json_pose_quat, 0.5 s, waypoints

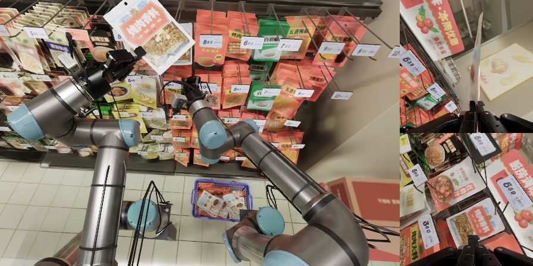R 438 117 1410, 92 36 -17, 31 -39 86, 0. L 313 214 1615, 71 -69 12, -40 -27 88, 4. Camera -129 43 1941, 53 1 -85, 5 -100 2
{"right": {"position": [0.438, 0.117, 1.410], "rotation": [0.219, 0.574, 0.505, 0.606], "gripper": 0.000}, "left": {"position": [0.313, 0.214, 1.615], "rotation": [0.597, 0.656, 0.103, 0.450], "gripper": 0.004}}

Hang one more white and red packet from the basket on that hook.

{"right": {"position": [0.378, 0.085, 1.415], "rotation": [0.026, 0.688, 0.274, 0.671]}, "left": {"position": [0.398, 0.181, 1.502], "rotation": [0.422, 0.713, -0.147, 0.541], "gripper": 0.000}}
